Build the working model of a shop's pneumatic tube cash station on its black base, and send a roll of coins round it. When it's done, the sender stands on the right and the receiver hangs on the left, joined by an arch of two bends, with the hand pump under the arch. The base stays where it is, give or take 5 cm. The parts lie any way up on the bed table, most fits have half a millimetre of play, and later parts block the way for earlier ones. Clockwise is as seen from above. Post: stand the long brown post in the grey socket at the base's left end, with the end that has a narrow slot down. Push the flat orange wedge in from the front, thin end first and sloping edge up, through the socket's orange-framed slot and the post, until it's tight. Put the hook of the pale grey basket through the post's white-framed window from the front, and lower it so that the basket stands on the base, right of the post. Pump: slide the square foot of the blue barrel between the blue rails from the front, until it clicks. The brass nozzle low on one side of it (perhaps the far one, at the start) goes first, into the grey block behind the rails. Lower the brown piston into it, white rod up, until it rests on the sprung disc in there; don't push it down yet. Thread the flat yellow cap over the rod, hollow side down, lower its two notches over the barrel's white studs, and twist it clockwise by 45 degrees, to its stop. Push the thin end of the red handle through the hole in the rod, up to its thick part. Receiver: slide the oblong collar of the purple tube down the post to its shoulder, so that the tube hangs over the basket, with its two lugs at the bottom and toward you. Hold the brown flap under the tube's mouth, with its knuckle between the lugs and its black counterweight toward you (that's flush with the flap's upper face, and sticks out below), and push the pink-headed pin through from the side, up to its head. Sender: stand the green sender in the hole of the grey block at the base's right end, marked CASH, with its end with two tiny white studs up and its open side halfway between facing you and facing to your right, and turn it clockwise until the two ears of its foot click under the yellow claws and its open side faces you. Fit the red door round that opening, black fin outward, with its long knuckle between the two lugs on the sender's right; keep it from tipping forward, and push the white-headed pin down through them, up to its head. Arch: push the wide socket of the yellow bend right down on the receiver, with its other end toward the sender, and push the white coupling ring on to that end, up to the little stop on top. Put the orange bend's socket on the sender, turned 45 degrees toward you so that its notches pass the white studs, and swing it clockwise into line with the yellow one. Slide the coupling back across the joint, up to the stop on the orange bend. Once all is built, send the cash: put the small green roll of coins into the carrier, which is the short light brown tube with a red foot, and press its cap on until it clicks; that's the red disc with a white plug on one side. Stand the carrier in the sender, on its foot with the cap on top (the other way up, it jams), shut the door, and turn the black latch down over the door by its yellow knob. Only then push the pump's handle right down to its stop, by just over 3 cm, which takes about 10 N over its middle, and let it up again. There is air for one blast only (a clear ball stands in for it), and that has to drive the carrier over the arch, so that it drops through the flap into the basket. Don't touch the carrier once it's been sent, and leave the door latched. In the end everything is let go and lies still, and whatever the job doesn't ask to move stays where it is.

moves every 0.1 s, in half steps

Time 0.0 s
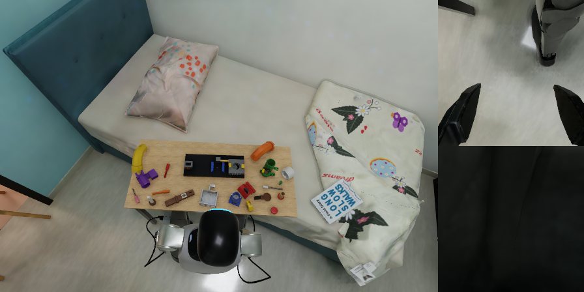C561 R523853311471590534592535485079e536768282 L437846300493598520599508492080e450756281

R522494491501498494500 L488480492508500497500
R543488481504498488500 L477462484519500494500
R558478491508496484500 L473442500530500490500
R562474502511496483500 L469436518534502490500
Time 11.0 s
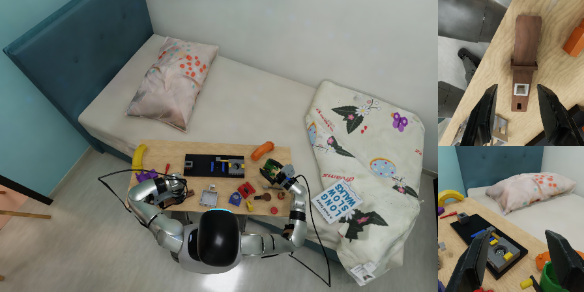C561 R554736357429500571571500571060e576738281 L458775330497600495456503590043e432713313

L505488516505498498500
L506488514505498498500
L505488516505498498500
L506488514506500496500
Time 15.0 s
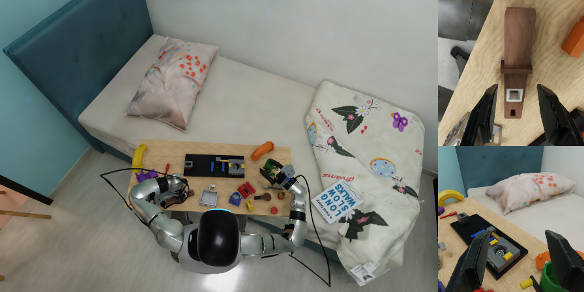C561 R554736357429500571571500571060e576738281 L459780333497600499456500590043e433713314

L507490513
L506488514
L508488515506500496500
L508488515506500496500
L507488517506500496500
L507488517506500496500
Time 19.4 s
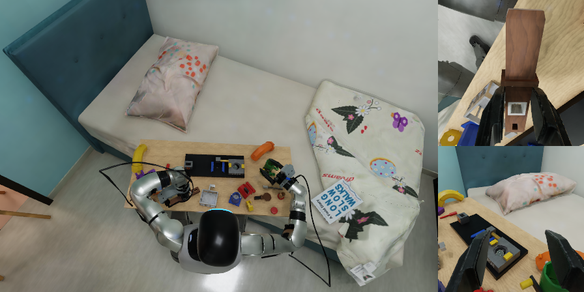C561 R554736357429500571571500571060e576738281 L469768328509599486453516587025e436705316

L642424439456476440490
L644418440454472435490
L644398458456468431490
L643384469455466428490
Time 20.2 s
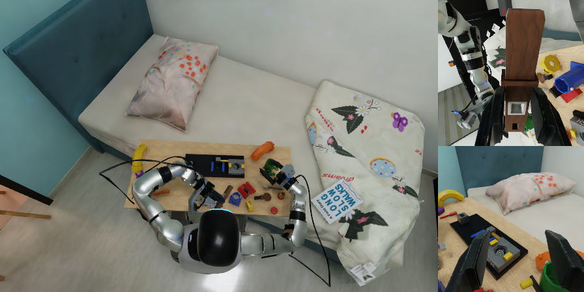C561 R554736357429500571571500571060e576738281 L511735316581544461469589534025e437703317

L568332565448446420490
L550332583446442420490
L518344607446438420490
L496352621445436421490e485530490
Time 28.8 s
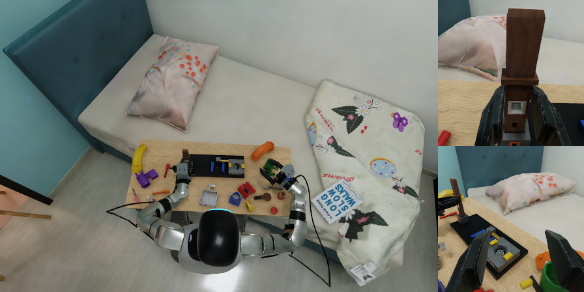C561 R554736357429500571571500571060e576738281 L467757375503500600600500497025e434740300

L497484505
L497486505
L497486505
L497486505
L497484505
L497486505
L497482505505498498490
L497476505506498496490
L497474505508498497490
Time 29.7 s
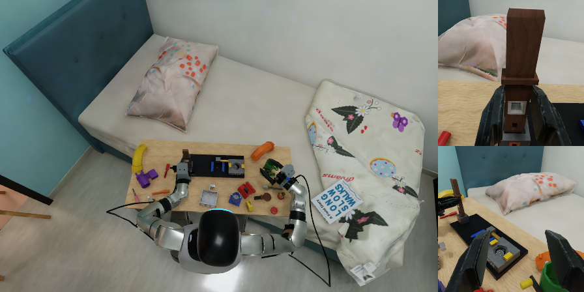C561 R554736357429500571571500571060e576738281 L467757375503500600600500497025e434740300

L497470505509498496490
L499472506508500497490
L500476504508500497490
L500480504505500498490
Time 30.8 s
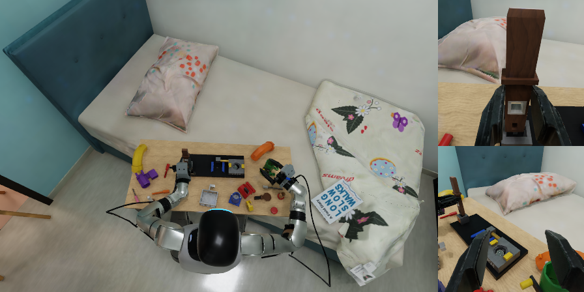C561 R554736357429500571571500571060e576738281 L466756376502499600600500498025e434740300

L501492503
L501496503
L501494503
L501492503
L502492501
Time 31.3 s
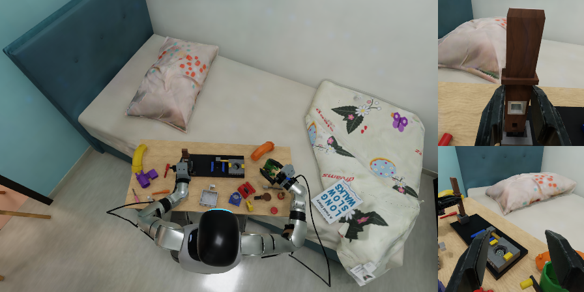C561 R554736357429500571571500571060e576738281 L466756376501498600600500499025e435741300

L502492501
L502492501
L502492501
L502492501
L502492501
L502492501
L502492501
L502492501
L501492503
L499494502
L499494502
L499494502
L499494502
L499494502
L499494502
L499494502
L499494502
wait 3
L502492501
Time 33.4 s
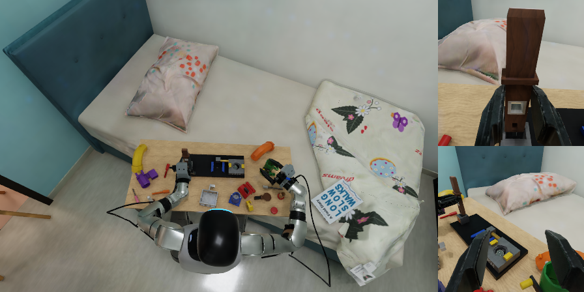C561 R554736357429500571571500571060e576738281 L466756376501497600600499499025e435741300

L502486501
L502484501503500499490
L500484500
L497484501
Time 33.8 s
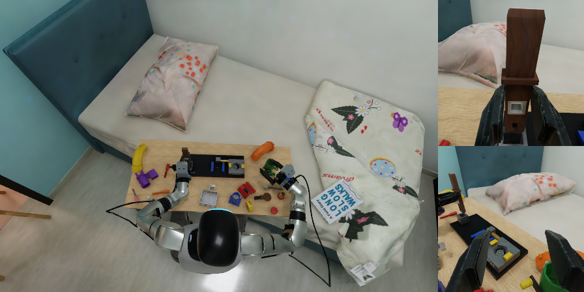C561 R554736357429500571571500571060e576738281 L467753376502496600600499498025e434740300

L500484500502502501490
L499492502
L499496502
hold
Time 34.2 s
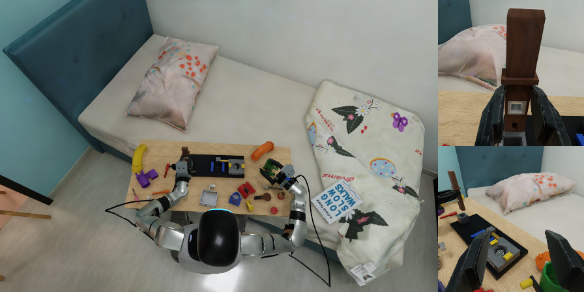C561 R554736357429500571571500571060e576738281 L467751376502495600600499497025e433739301

hold
hold
hold
hold
hold
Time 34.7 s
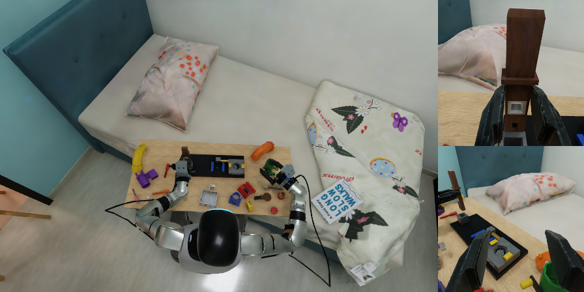C561 R554736357429500571571500571060e576738281 L467751376502495600600499498025e433739301

hold
L501512494496500500490
L502524487492500503490
L503524490492500503490
L502522492
L500516496
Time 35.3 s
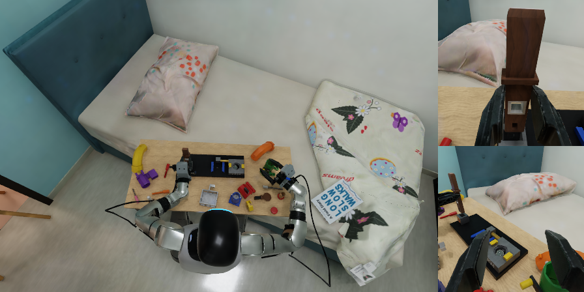C561 R554736357429500571571500571060e576738281 L467753375503498600600500497025e433739300

L500518496
L502516496
L502516496
L502512496
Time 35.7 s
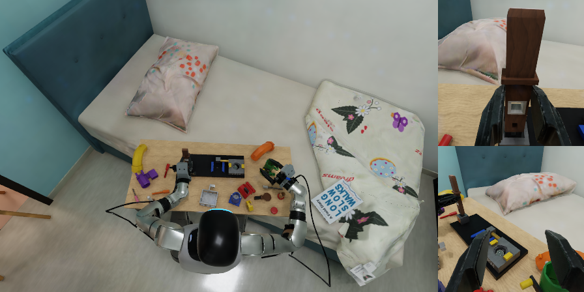C561 R554736357429500571571500571060e576738281 L466755375502498600600500498025e434740300

L502510496
L503508495
L503508495
L503506495
L502506496
L504506497
L502506496
L502506496
L502506496
L502506496
L502506496
L502506496
L502504496
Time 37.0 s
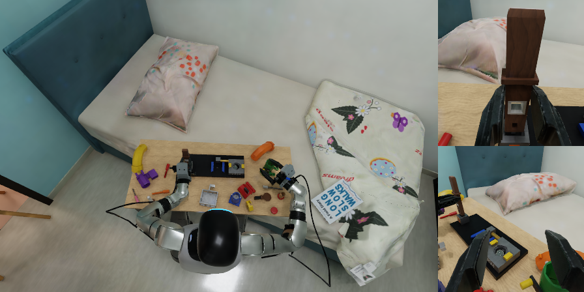C561 R554736357429500571571500571060e576738281 L466756375502499600600500498025e434740300

L501504498
hold
hold
hold
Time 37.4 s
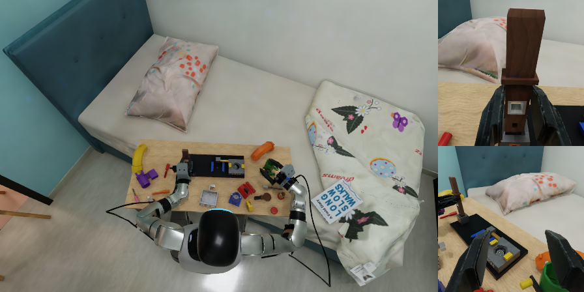C561 R554736357429500571571500571060e576738281 L467756375502499600600500498025e434740300

hold
L501502498
L501506498
L500506500
L500506500
L500506500
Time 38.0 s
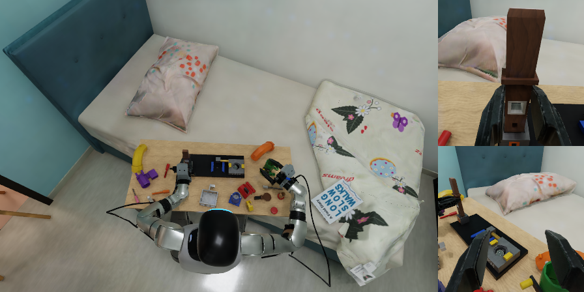C561 R554736357429500571571500571060e576738281 L467757375502499600600500498025e434741300

L500508500
L500510500
L498510499497500501490
L498508499
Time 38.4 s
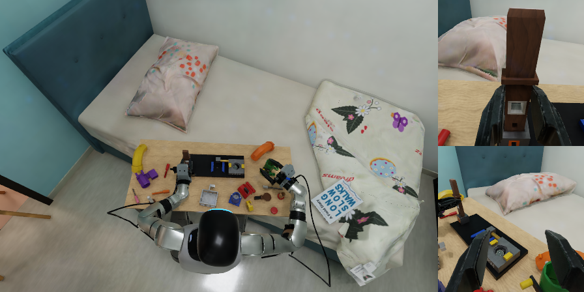C561 R554736357429500571571500571060e576738281 L467758375502499600600500498025e435742299

L501506498
L498506499
L498506499
L499506497
L498506499
L498506499
L498506499
L498506499
L498506499
L498506499
L501504498
L501504498
L501504498
L501512498
L501522498
L498530499
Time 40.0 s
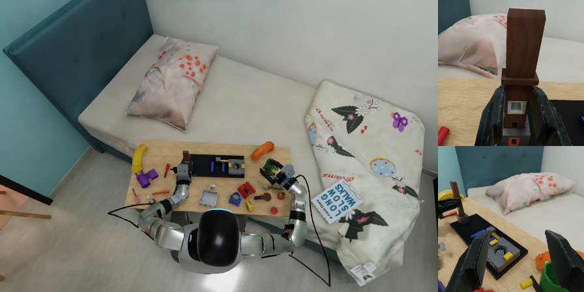C561 R554736357429500571571500571060e576738281 L467760375502500600600500498025e436742299

L496530498
L496526498500498500490
L496526498497498501490
L496526498
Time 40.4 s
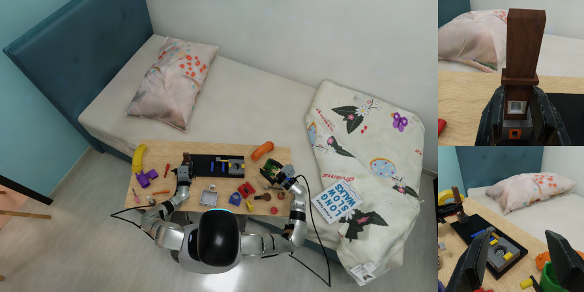C561 R554736357429500571571500571060e576738281 L467764375502500600600499498025e438744299

L497524496495498502490
L495522497494498504490
L497520496493498505490
L497520496494498504490
L497520496494498504490
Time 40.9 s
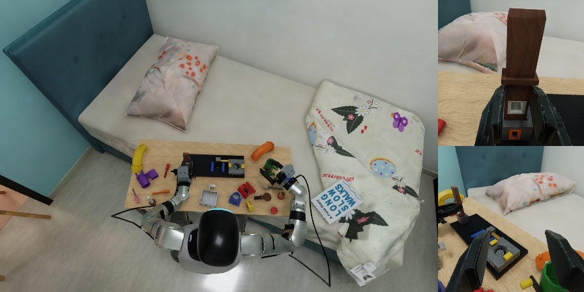C561 R554736357429500571571500571060e576738281 L467764375502499600600499498025e438745299

L497520496494500504490
L497520496492500503490
L497520496492498503490
L497520496492498503490
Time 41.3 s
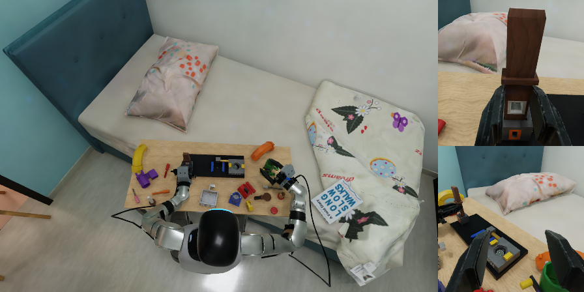C561 R554736357429500571571500571060e576738281 L467764375502498600600499498025e438745299

L497520496494498504490
L497520496492498503490
L497520496494498504490
L497520496491500504490
L497520496491500504490
L499510497496500503490
L499500497501500498490
L499500497500500500518
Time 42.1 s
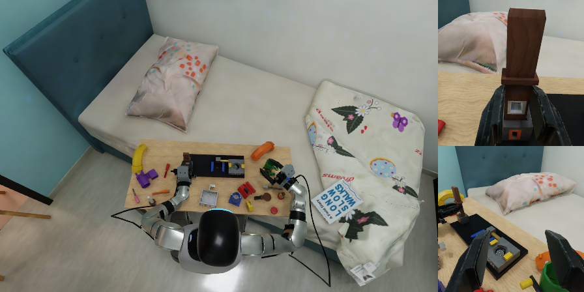C561 R554736357429500571571500571060e576738281 L467764375503499600600499497026e438745299

L499504497500498500518
L498504499500498500514
hold
hold
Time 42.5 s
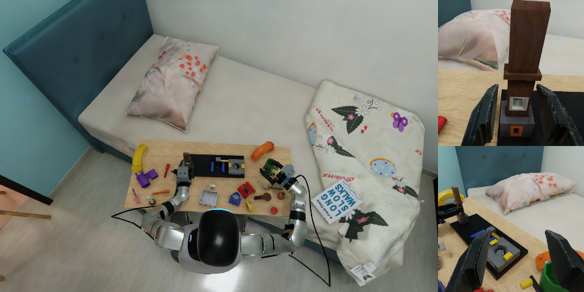C561 R554736357429500571571500571060e576738281 L466765374502500600600499498041e438745298

L500496500
L502496501
L501498476500502500500
L500498451
L497500434484512514484
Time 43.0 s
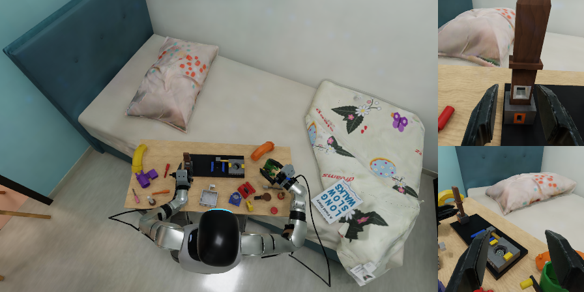C561 R554736357429500571571500571060e576738281 L465766369502502600600501498038e435742296

L495502435470522525484
L488510443446534540491
L487520449430540546500
L482526451422544553500
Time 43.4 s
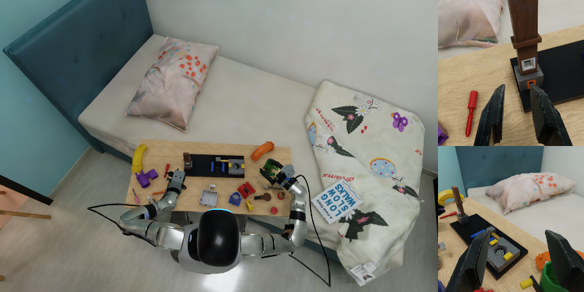C561 R554736357429500571571500571060e576738281 L460766361517533593594524475026e422725294

L483530449420544552500
L475534447420542554500
L469534446420540554500
L458534445420538558500
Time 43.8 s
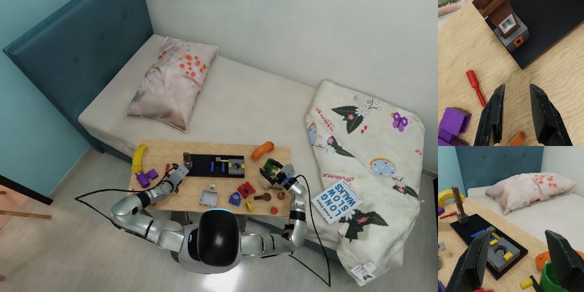C561 R554736357429500571571500571060e576738281 L457769353521576562570532436026e421708297

L449530445420536561500
L440526450424534563500
L438522454429532561500
L439516461438528556500
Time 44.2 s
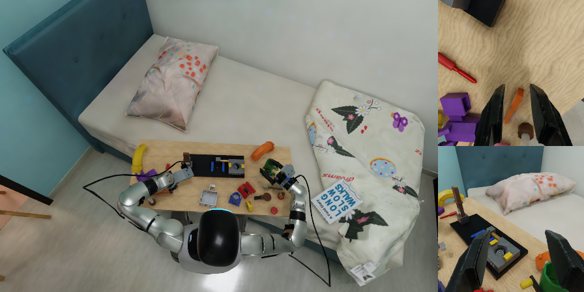C561 R554736357429500571571500571060e576738281 L452773344502598518540516410026e427706307

L443512467445524551500
L453506477460518540500
L462504486471512530500
L474500494485506517500
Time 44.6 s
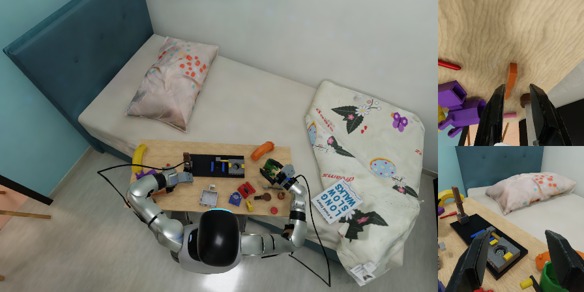C561 R554736357429500571571500571060e576738281 L446774339481598495526500403026e433705314

L486498502496502509500
L494496508
L497494510
L499496511
L499494511
L499494511
L499494511
L499494511
L499494511
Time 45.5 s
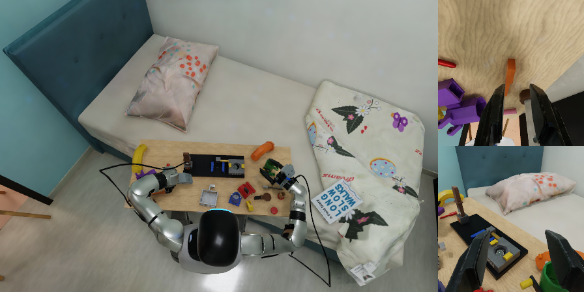C561 R554736357429500571571500571060e576738281 L445774339478597493525499403026e434705314

L499494511
L498496508
L497498505
hold
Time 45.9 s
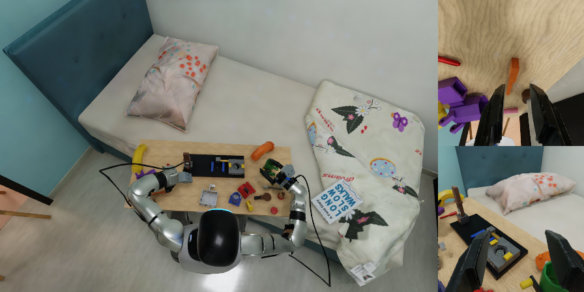C561 R554736357429500571571500571060e576738281 L444774340478597494526500403026e434705314

hold
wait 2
L497516501500508500500
L494534499502518501500
L492542498502518501500
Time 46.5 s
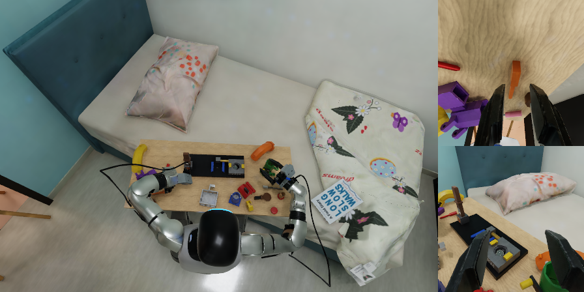C561 R554736357429500571571500571060e576738281 L444776340478597495522500402026e434706314

L493542496500512500500
L495538497500506500500
L492536498
L496522498500502500474
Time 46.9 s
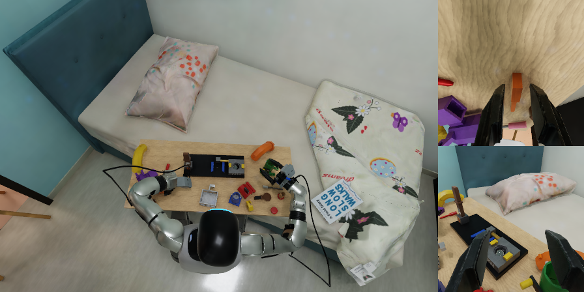C561 R554736357429500571571500571060e576738281 L442783340477597497517501401019e434710315

L498512499500500500474
L499504497500500500488
L499504497498500499492
L500506496498500499492
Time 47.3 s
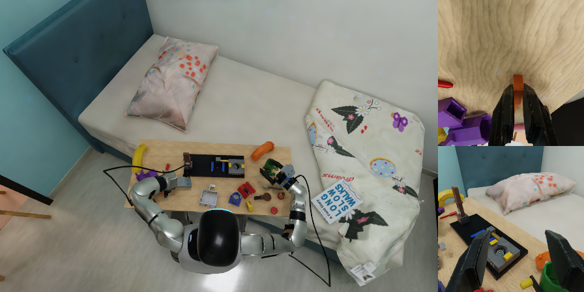C561 R554736357429500571571500571060e576738281 L442784340477597497517501401009e434710315

L499504497498500499491
L499504497
L500506496
L500506496
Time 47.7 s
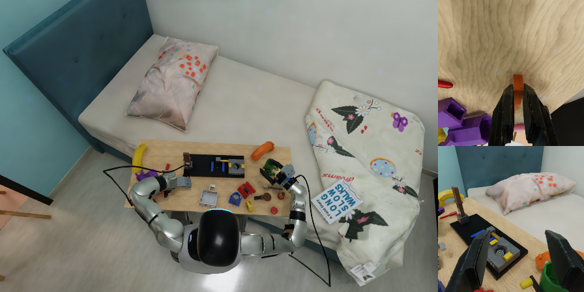C561 R554736357429500571571500571060e576738281 L442784340478597497517500401009e433709315

L500504496
L500504496
L500504496
L499504497
L499506497
L499504497
L499504497
L500504496
L500504496
L500504496
L501480498500502500491
L501454498500504500491
L516444499500532500491
L528452498499558502491
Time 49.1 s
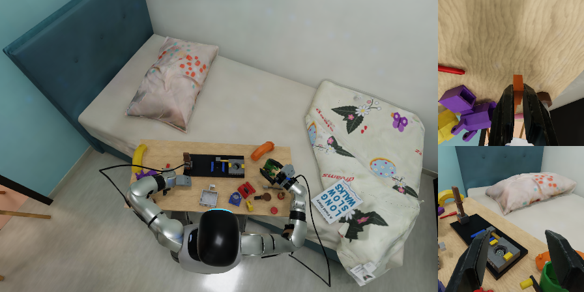C561 R554736357429500571571500571060e576738281 L443776341477597501506503400009e433705313

L540470500498584504491
L545484500498596504491
L547494501500602504491
L547498501500602504491
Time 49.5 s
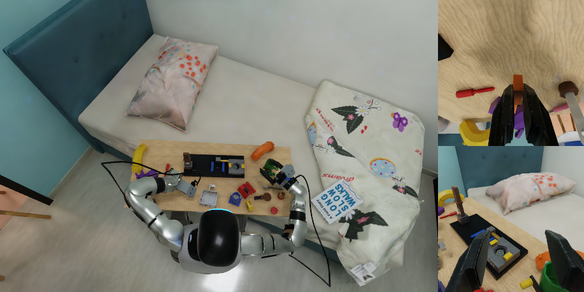C561 R554736357429500571571500571060e576738281 L451773342481597514452503413009e433700313

L547504504500602504491
L547508504501604507491
L547514504501604507491
L548516502502602505491e506510510
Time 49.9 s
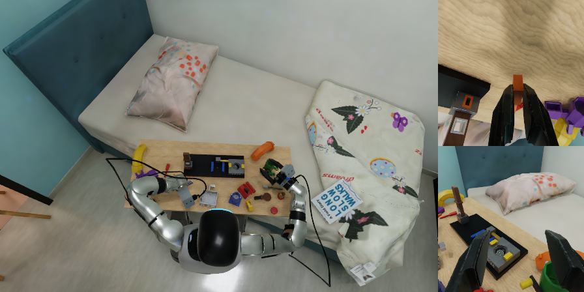C561 R554736357429500571571500571060e576738281 L459774343489597523413502451009e434699314

L541520503500588504491e508514511
L537520507501578503491
L527514522501552503491
L513510533501530503491
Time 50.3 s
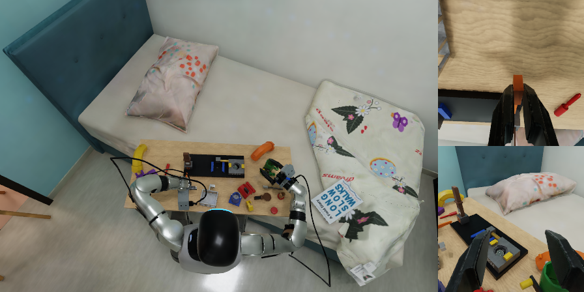C561 R554736357429500571571500571060e576738281 L466778345501597526400501499009e437701316

L503504526501512503491
L499500515
L500498504
hold
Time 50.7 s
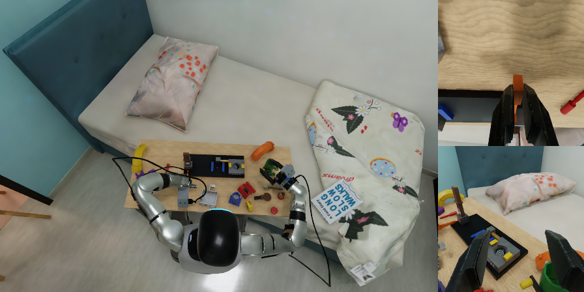C561 R554736357429500571571500571060e576738281 L466778347501597526400500502009e438702317

hold
hold
hold
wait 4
L500498500498500499491
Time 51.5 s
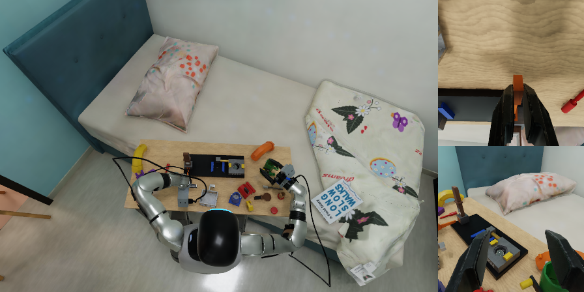C561 R554736357429500571571500571060e576738281 L466778347501596527400500503009e438702317

L502498501496502498491
L501498503
L501500503
L502500505
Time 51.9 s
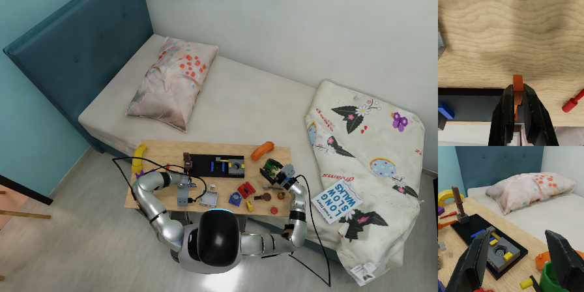C561 R554736357429500571571500571060e576738281 L466778348501597526400500504009e439701318

L503500508
L501498507
L501498507
L502498505
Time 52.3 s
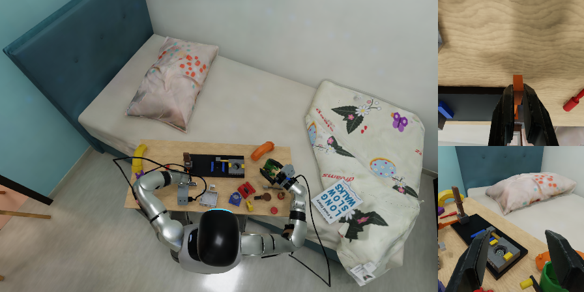C561 R554736357429500571571500571060e576738281 L466778349501597525400500504009e439701318

hold
hold
hold
hold
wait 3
